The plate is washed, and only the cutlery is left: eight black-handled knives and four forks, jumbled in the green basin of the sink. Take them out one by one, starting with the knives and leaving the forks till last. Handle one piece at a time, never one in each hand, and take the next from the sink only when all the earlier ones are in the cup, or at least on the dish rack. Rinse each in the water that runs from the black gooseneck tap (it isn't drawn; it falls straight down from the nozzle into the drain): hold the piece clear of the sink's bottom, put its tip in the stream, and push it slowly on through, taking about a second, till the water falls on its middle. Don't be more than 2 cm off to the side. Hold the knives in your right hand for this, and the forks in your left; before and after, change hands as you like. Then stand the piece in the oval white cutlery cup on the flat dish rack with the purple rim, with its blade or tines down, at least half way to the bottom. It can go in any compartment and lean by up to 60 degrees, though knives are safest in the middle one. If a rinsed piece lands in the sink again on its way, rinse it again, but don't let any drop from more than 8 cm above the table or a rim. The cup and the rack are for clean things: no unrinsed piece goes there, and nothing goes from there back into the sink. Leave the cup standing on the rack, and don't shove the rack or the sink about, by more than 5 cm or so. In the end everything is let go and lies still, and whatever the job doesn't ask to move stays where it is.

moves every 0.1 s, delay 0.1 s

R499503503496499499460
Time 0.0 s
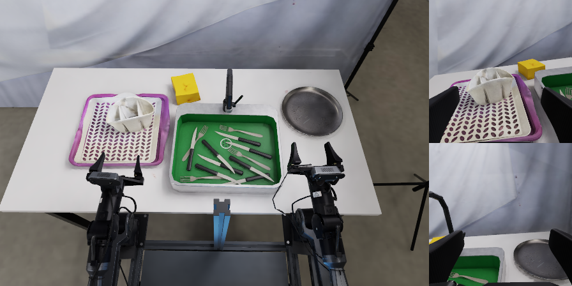C562 R572680342498494600599512503100 L427690339502507600599516497100

R497505507492499499460
R495509512486497498460
R492511516482496496462
R491512518480495495475
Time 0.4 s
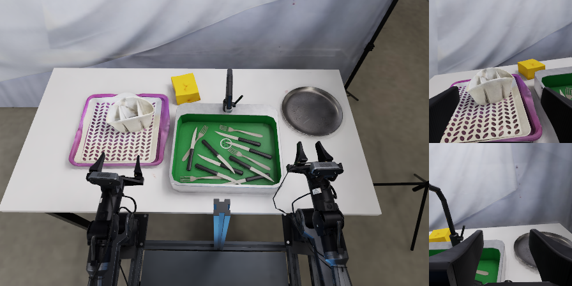C562 R571683345496504600599512503046 L427690339502507600599516497100

R490513518480495494490
R490514518480494493500
R489515519480494493500
R488516519480493493500
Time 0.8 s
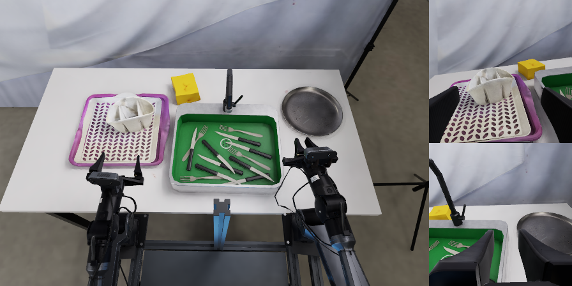C562 R568688350492528596599509506028 L427690339502507600599516497100

R488516519481493492500
R486517518481492492500
R485518517480491492500
R483520515481489491500
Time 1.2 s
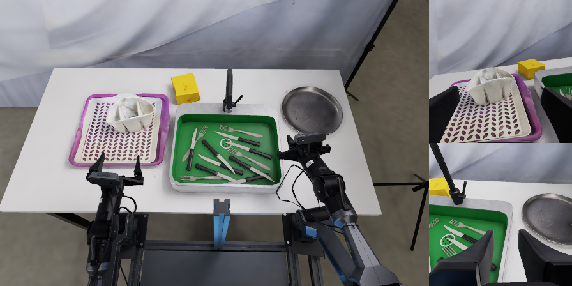C562 R564694355488550586599503513028 L427690339502507600599516497100

R482521512481488491500
R479521508482487491500
R478521504483485491500
R478521500485484491500
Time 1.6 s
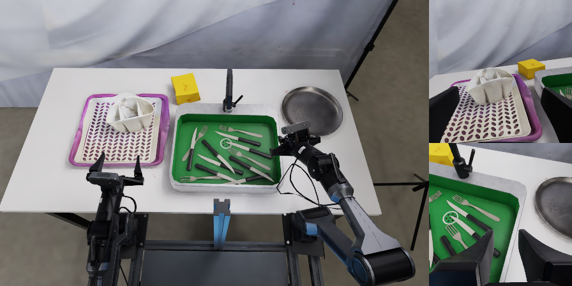C562 R558701358483568571597497526028 L427690339502507600599516497100

R478521497486483490500
R477520493487482491500
R477520491487481491500
R477519489488480491500
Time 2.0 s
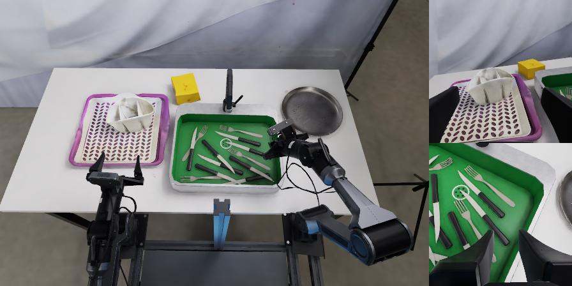C562 R552709356480582554589492545028 L427690339502507600599516497100

R476518489488480492500
R476519488488480493500
R476519487489480493500
R476519487489481494500
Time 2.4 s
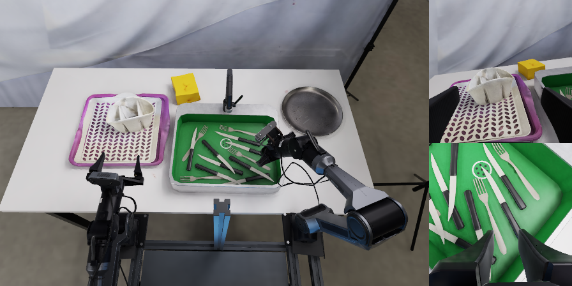C562 R545715351478590538576492564028 L427690339502507600599516497100

R478518488491483495500
R482515491492486496500
R486513494494489497500
R488511496496492498500
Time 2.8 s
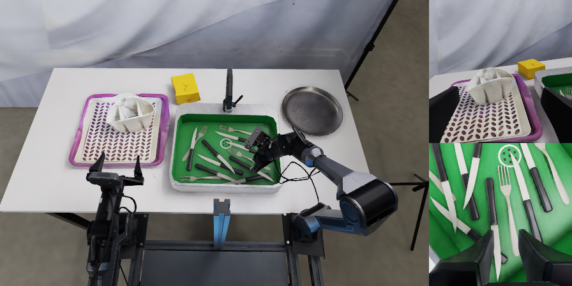C562 R539721348477594525563495578028 L427690339502507600599516497100

R490510497497494499500
R491508499498495500500
R491507500498496500500
R491507501499496500500
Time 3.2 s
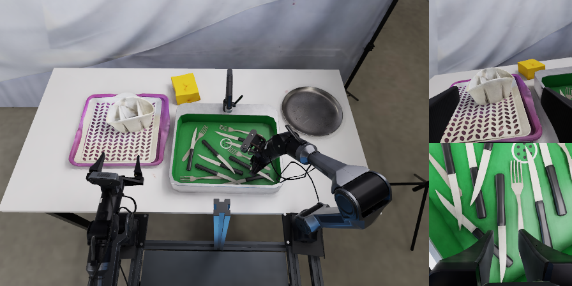C562 R537724346478596519557497582028 L427690339502507600599516497100

R491507502499496500500
R492506503500497500500
R494503503
R495500504
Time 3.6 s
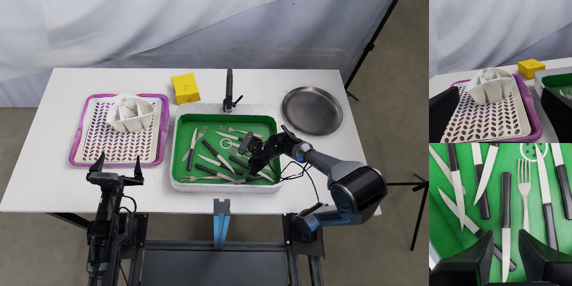C562 R536726345478596516554498584028 L427690339502507600599516497100

R496500504
R496500504
R497500504
R497499503
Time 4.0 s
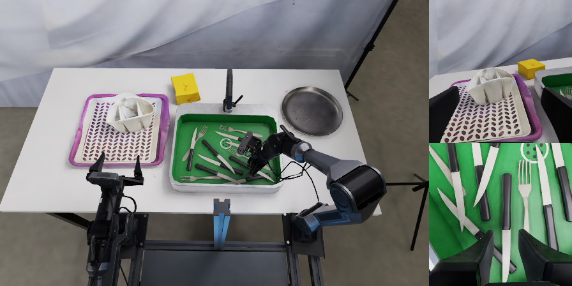C562 R535726346478596516554498584028 L427690339502507600599516497100

R498499502
hold
hold
hold
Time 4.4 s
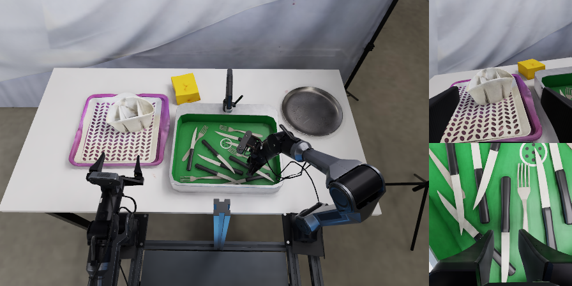C562 R535726346478596517554498584028 L427690339502507600599516497100

hold
R498506501
R496513503
R492522505
R491527505
R494523503
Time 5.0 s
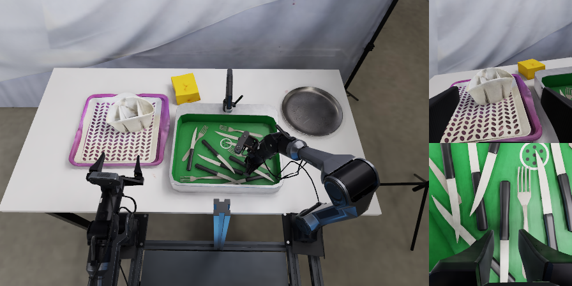C562 R532730348477596518554497584028 L427690339502507600599516497100

R496521501
R497519500
R497518499
R498516499
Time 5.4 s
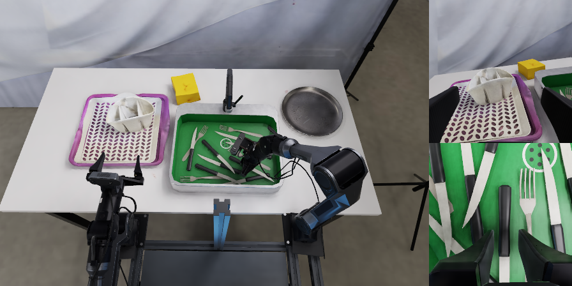C562 R529737350477596518554497584028 L427690339502507600599516497100

R500511498
R501510497
R501510497
R500511496
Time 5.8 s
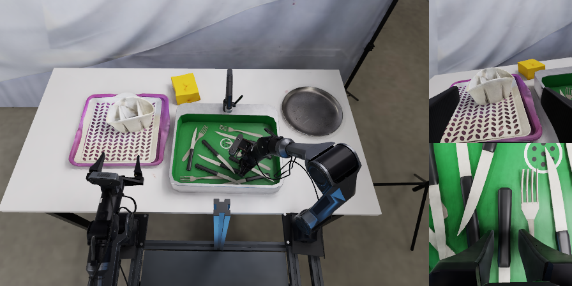C562 R529740351477596518554497584028 L427690339502507600599516497100

R500511496498500499500
R501512496
R502509496
R502505497
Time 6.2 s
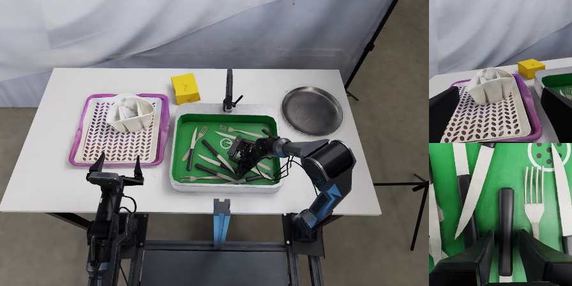C562 R528742351477596517554498584028 L427690339502507600599516497100

R503505496
R503505495
R503505495
R503505495
R503504495
R503504495
R503504496
R503504496
R503504496
R503504496
R503504496
R503504496
R503504496
R503504496
R503504496498500499472
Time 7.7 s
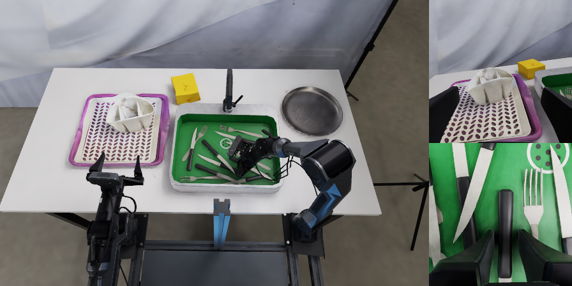C562 R528743351477596518554498584028 L427690339502507600599516497100

R503504496498500499472
R503504494498500499485
R503504494498500499485
R503504494498500499485
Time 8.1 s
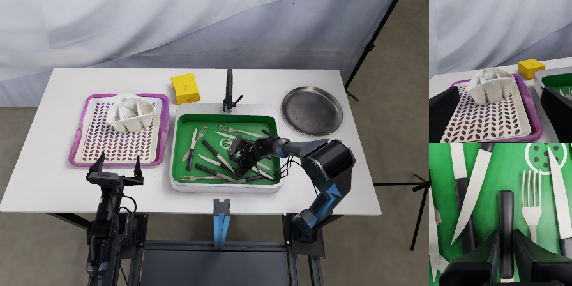C562 R528743352476595519554497584016 L427690339502507600599516497100

R503504494
R503504494
R503503494
R503504494
R503504494
R503504494
R503504494
R502504494
R502504494
R503503494
R503504494
R503504494
R503503494
R501496494
R499488493
R496474493
R494461495
R486452503503498502490
R480450509507497504490
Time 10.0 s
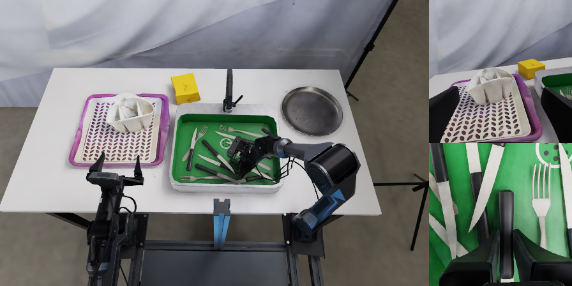C562 R527738348479597513554500584016 L427690339502507600599516497100

R470457515512494508490
R464463518515491510490
R459468521518489512490
R454469524520488514490
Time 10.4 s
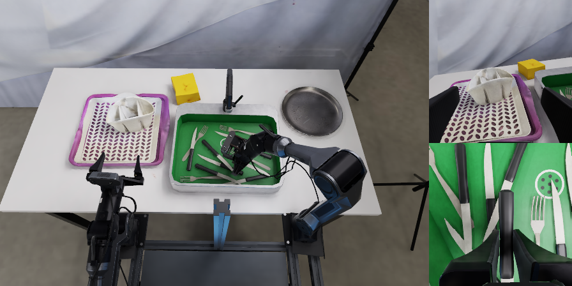C562 R520729350473594518547496588016 L427690339502507600599516497100

R452470526522489514490
R452472527523490513490
R453473527524491512490
R453472528525492511490
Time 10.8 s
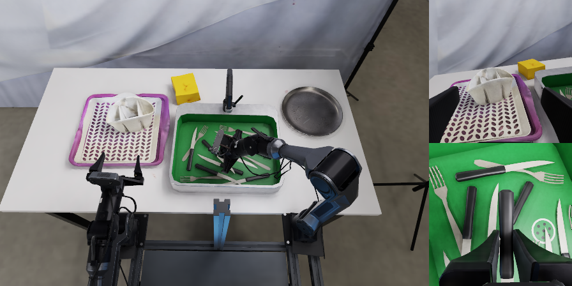C562 R506726355459586531536484592016 L427690339502507600599516497100

R454471528527493510490
R454469528528494509490
R456468528529496507490
R458466528529498506490
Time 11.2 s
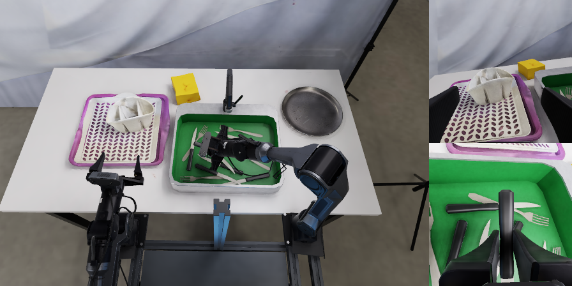C562 R492723362449573546529464589016 L427690339502507600599516497100

R462466527530500504490
R465466525529502503490
R476469519521501503490
R479469517520502502490
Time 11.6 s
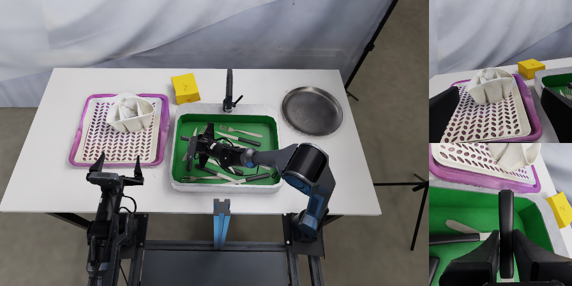C562 R481720368447558563526441576016 L427690339502507600599516497100

R480469516520503501490
R481470515519504501490
R483469515521505500490
R483468516523506499490
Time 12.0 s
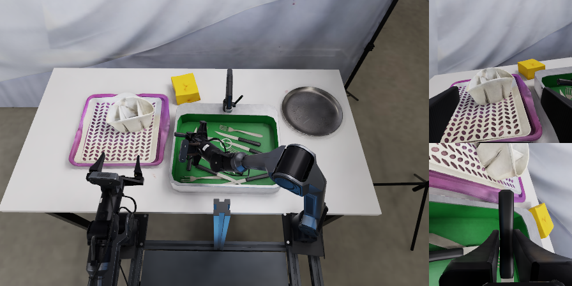C562 R476717372450547573525427564016 L427690339502507600599516497100

R489468515522506499490
R496470514520507499490
R500472513518507500490
R500473511514505501490
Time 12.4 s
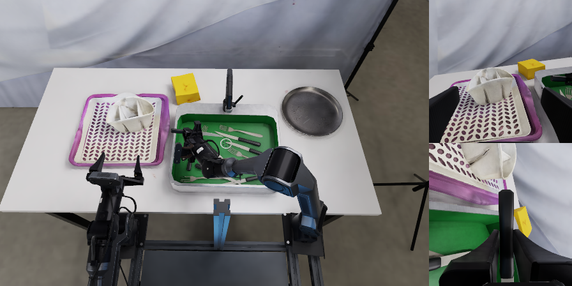C562 R474715375457535583522414547016 L427690339502507600599516497100

R498475508510503503490
R496476505506502504490
R495477504505501505490
R495477504504501505490
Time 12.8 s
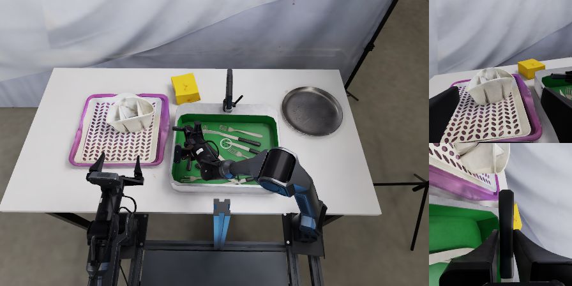C562 R475714377461530587520411540016 L427690339502507600599516497100

R495478504504501505490
R496481503503500505490
R498486501502500504490
R499490500
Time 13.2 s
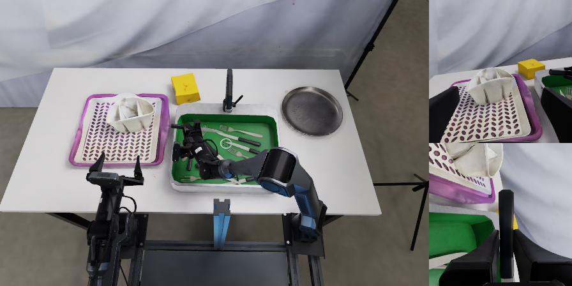C562 R474711378460527588523410538016 L427690339502507600599516497100

R499493500
R499496500
R499498500
hold
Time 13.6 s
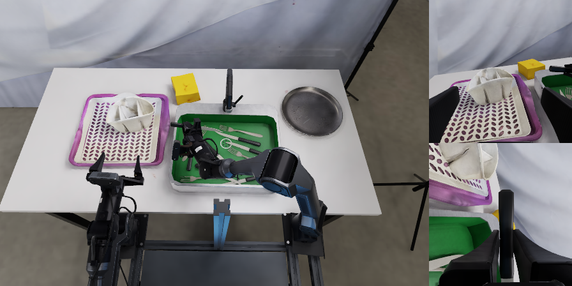C562 R474709378460525588525411537016 L427690339502507600599516497100

hold
hold
R505501501 L501501501497500499460
R510503502 L502501503495501498460
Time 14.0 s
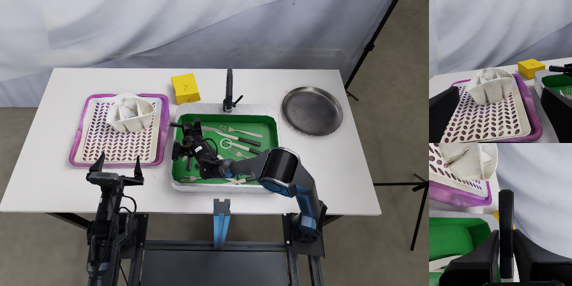C562 R474708378460525588525411537016 L427691339502507600599516497092

R517506500 L504502506490501495460
R525510501 L506502508487502493477
R529512502 L507502509486502492490
R530511502 L508502510485502492500
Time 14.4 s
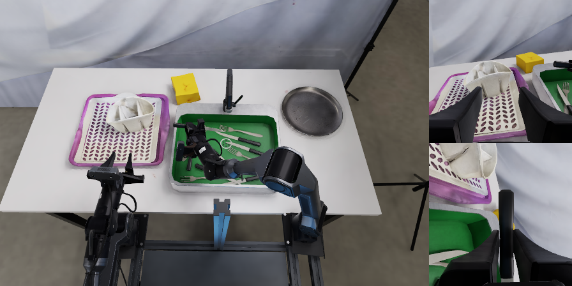C562 R478709377458524588526411537016 L427692340503517599599513495043

R530511501 L509503511485502491500
R530510501 L509503512484501491500
R530510500 L510503512484501491500
R530511500 L511503513484501491500
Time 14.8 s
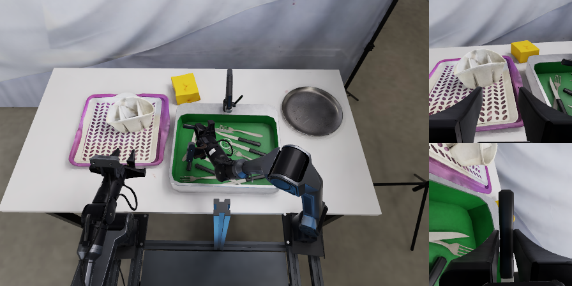C562 R486711378459524588526411537016 L430693344506533594600504492043

R530511501 L512503513485500491500
R530511501 L512503514485500491500
R530510500500501498490 L513503515484499491500
R530510500 L513503516484499491500
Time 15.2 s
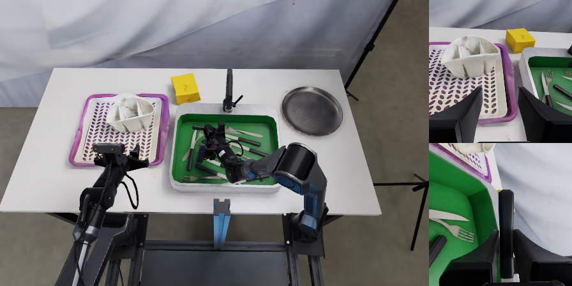C562 R495714378459524588526411537016 L433694348510548587599493492043

R527509500 L515502517484498491500
R524508500 L516502517484498491500
R517507500 L519500517484497488500
R513506500 L520499517485497488500
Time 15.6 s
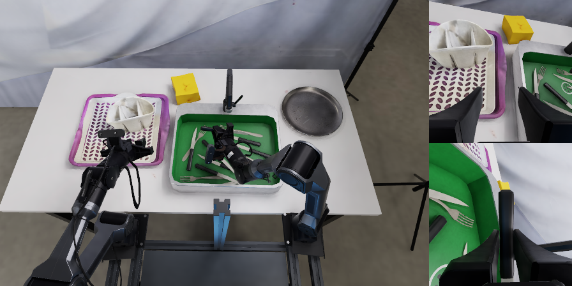C562 R502715378459524588525410537016 L438694355514562577598481497043

R510505500 L523496515485496487500
R510505500 L525495514485494486500
R508503501498503502490 L526493513485493485500
R506502503497505504490 L527493513486493485500
